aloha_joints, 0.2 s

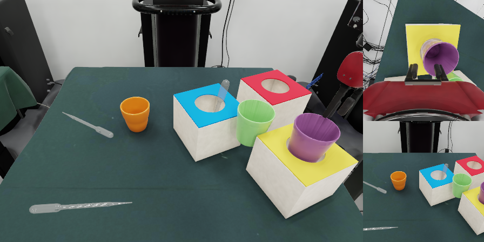R joints 9 -23 6 53 -18 60 99, 748 266 196, 7 -17 -98, 37 -91 19, 30. Camera 1070 -35 458, -75 5 -66, 4 100 2
[0.157, -0.406, 0.110, 0.933, -0.322, 1.047, 1.722, 0.70]

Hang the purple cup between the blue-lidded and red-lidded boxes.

[0.152, -0.382, 0.112, 0.927, -0.328, 1.030, 1.722, 0.67]
